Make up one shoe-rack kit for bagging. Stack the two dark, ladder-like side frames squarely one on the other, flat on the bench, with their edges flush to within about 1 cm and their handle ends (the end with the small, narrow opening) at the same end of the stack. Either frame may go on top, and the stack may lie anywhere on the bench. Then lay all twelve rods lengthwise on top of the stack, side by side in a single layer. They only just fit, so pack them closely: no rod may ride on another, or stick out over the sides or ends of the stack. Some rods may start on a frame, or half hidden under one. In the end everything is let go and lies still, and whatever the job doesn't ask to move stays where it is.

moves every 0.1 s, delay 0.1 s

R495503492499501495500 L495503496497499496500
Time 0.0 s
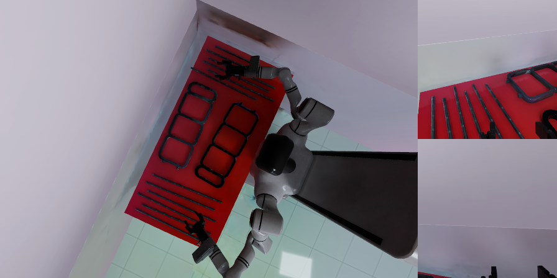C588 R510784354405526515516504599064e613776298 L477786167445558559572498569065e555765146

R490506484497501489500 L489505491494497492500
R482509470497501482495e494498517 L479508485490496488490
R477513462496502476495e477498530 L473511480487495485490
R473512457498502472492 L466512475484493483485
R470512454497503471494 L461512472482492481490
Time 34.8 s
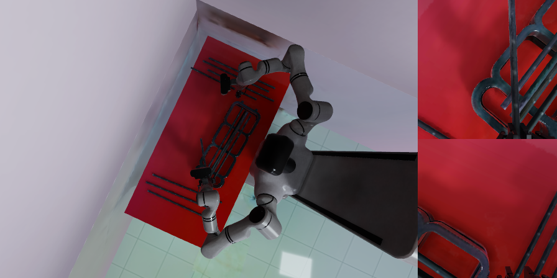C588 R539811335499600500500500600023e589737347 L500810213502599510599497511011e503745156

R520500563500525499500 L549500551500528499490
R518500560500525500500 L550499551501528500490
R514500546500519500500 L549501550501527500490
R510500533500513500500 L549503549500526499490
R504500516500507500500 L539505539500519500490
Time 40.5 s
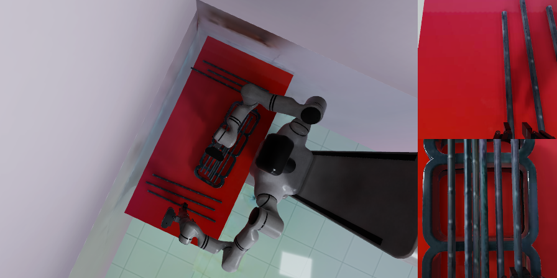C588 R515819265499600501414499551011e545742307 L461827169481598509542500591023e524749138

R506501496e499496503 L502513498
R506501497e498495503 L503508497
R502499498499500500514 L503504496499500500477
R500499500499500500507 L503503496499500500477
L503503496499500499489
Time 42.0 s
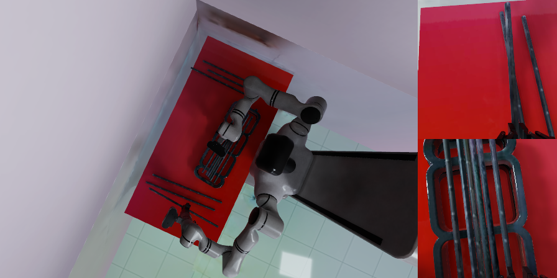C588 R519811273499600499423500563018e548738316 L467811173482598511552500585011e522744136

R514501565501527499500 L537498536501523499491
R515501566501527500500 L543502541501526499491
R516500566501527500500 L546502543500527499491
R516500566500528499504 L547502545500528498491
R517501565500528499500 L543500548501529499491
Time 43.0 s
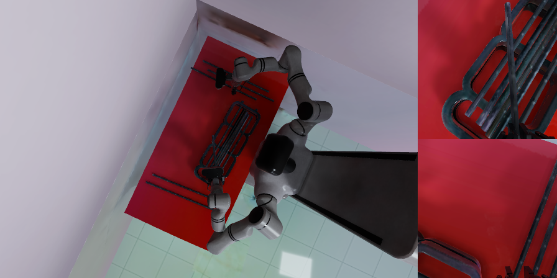C588 R534811339500600500511500599023e584737346 L512811218504598519600496502011e510753156

R515500555500524499500 L544499551501530500491
R511500542500518499500 L543501548501527500491
R508500530500513500500 L541501546501525499491
R502500514500506500500 L533504537501518500491
R501500504 L526506529501511500491
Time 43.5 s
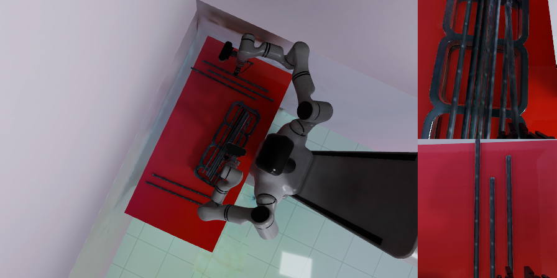C588 R539811360500600500543500590023e590734348 L533812241514598515590494456011e503756186

L513504515500506500491e500496518
L504500505e497495505
hold
hold
hold
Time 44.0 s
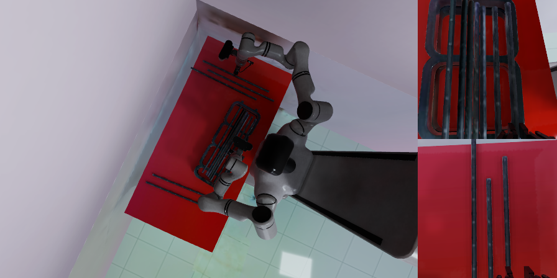C588 R539811361500600500544500590023e589734348 L538813246515598514586494449011e503755194

R499514501 L500506501
R498528502 L500514501
R498541501 L500514500
R498547501 L501511499
R499536499 L499507501
R499523498 L496504502
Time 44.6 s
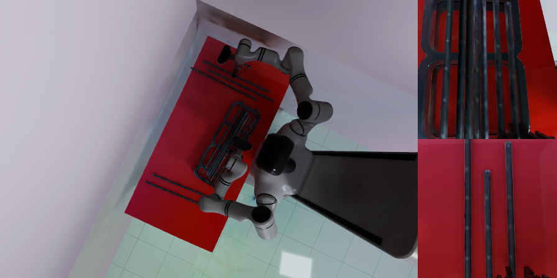C588 R539827362501600500544500590023e588741345 L538818247514598514586495449011e504757192

R499512499500500501495 L495502502
R500506499500500501495 L495501502
R500503500500500500478 L497501501500499499514
R500501500500499500480 L498500500500499500508e496496498
R500500501500499500489 L499500500500499500505e497496499
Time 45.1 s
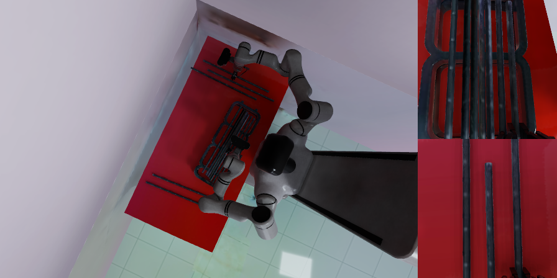C588 R538832361500600500544500590011e587743344 L536819248515598514586494449016e504756192

R500500501500500500489
R500500501500500500489
hold
R500486500 L500493500
R500473500 L500487500
R498454496501498501490 L492482493500495500500
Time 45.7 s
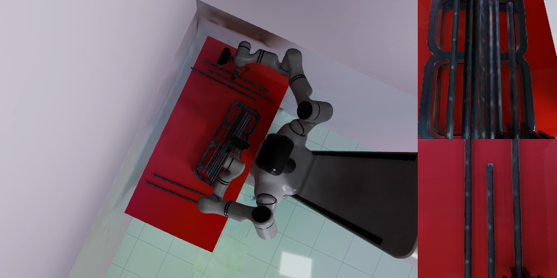C588 R539829361500600499543500590011e587742344 L536817248515598514586494450019e503755191

R497442491501495500490 L484480487500490500500
R493457478500488500490 L469489473500481501500
R489476466500483500490 L459499462500474501500
R488491452500478500490 L453503455499470501500
R485497446500475500490 L452503454499468500500
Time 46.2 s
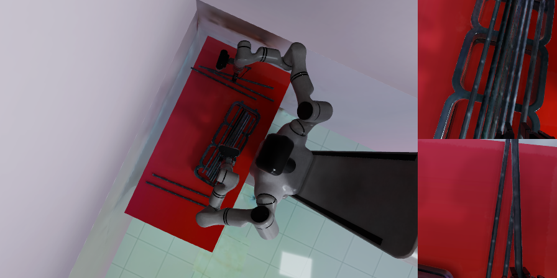C588 R535810350500600500525500597011e586735347 L522810237508598520597496478019e501753177

R483501439500472500490e474514487 L452503454499468500500
R481500436500471500490e469514483 L454502453499468500500
R482501433499470500490 L455502454499468500505e525499460
R481500434499470500490 L455503453499468500505e524500468
R481500435500470500490 L456503453499469500505
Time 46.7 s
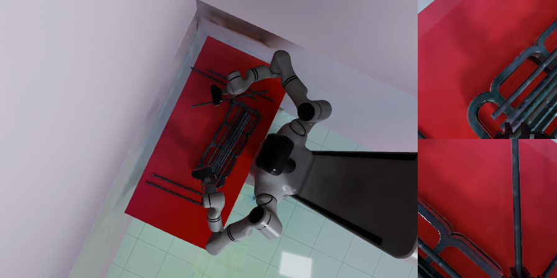C588 R527810318500600500474500597011e572740339 L497810216495598521594497534021e510751152

R481499434500470501490 L455503453498469500500
R481500434500470501490 L455502455499469500500
R481500433500470500490 L455502455499469500500
R482501436499472500490 L458502457499471500500
R484503438499474500490 L461501461499473500500
